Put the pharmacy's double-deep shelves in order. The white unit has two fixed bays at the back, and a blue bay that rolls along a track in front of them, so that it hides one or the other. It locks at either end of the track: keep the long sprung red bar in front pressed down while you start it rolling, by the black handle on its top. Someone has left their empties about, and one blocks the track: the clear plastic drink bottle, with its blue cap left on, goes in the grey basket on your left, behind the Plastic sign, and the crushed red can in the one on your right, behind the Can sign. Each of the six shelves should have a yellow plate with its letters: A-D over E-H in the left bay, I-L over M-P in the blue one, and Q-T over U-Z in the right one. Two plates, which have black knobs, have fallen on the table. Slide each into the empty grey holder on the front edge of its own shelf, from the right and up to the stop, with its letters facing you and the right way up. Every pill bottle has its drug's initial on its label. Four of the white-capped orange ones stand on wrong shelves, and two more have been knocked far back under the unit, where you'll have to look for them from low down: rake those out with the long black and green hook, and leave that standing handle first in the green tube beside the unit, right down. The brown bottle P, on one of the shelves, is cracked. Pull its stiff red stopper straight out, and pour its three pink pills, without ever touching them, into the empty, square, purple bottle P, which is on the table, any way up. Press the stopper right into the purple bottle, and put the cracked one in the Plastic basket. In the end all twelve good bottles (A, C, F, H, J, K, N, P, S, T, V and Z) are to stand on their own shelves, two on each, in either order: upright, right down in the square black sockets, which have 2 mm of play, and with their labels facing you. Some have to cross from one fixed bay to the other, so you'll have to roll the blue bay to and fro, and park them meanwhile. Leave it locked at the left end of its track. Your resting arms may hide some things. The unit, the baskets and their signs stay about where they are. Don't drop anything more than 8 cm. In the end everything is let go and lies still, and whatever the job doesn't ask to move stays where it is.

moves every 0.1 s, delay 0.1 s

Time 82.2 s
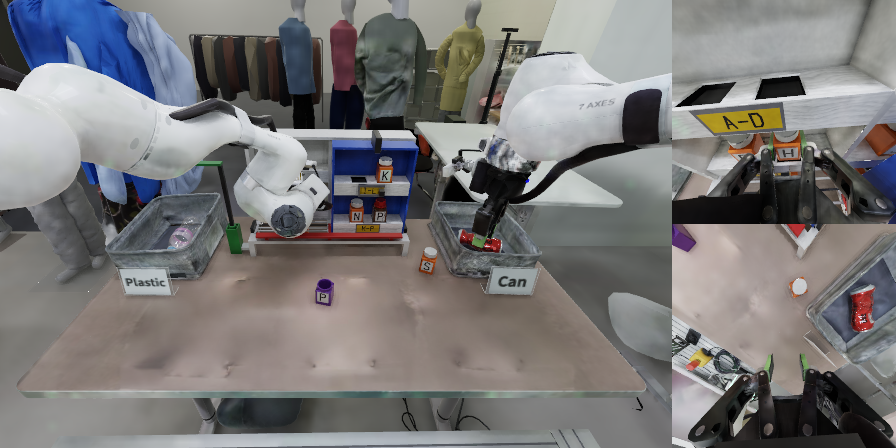C534 R584595378500600500569500573047e626506268 L480609454497533594600500503039e414527320

L500507501
L501506501
L501504501
L501502501
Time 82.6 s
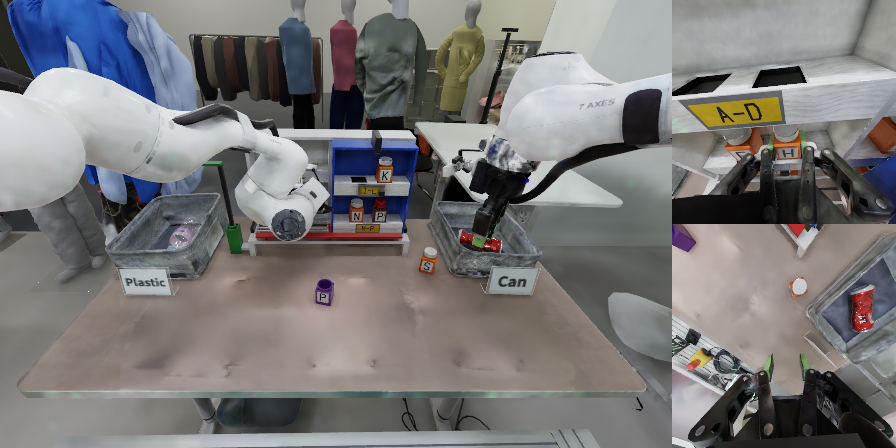C534 R584595378500600500569500573047e626506268 L479611455497533594600500503039e415528321

L500502500
L500502500
L500502500
L500502500
L500502500
L500502500
L500502500
L500502500
L500502500
L500502500
L500502500
L500502500500500500517
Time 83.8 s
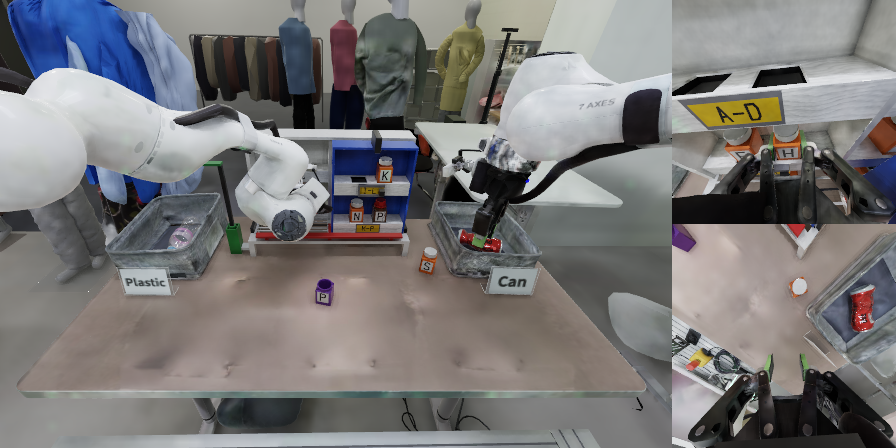C534 R584595378500600500569500573047e626506268 L479611455497533594600500503039e415528321

L500502499500500500517
L500502499500500500517
L500499499500500500510
L501493486
